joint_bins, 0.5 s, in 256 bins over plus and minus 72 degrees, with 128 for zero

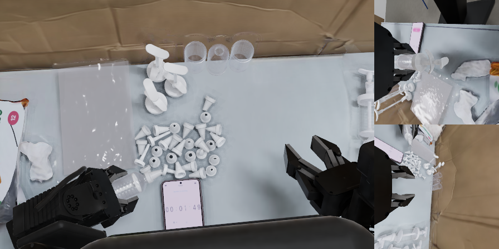R joints 56 -14 -4 -144 -20 35 7, 247 -184 163, 72 33 -61, 24 -94 -23, 45. L joints 29 24 -27 -135 126 -50 65, 212 121 87, 18 -38 -91, 94 34 5, 41. Camera 162 13 920, 18 -1 -98, -8 -100 0

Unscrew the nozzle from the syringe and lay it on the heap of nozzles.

118 121 128 130 101 140 134 100 124 137 132 127 143 153 125 0
